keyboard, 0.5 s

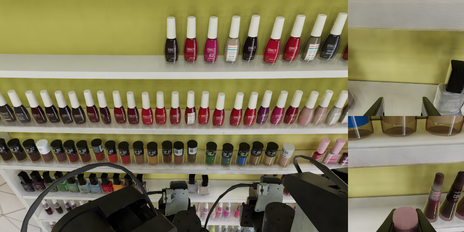R 210 558 360, 7 27 96, 100 -1 -7, 17. L -10 583 377, -8 17 98, 100 1 8, 34. Camera 503, -1 63 78, 100 1 0

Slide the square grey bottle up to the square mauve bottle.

R> w1 x14 L> d36 f2 w2 i1 q2
